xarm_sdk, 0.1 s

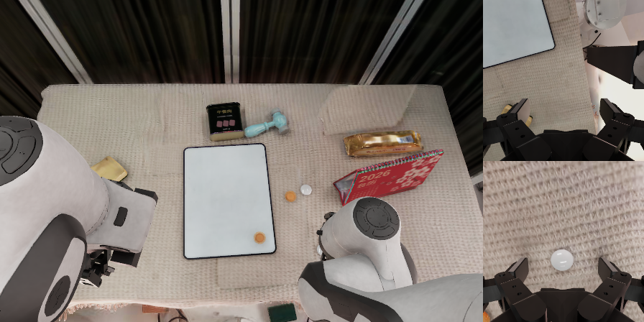R 414 -151 21, 1 -1 -100, -100 1 -1, 85. L 326 245 290, -3 2 -100, -100 4 3, 85. Camera 260 47 847, 39 4 -92, 15 -99 3
right.set_servo_cartesian([413.7, -150.8, 21.1, -179.7, -0.3, -90.5])
right.set_gripper_position(848)
left.set_servo_cartesian([325.7, 245.2, 290.2, 178.2, 1.1, -92.3])
left.set_gripper_position(849)

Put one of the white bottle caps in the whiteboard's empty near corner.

right.set_servo_cartesian([415.2, -151.4, 19.1, -180.1, -0.3, -90.3])
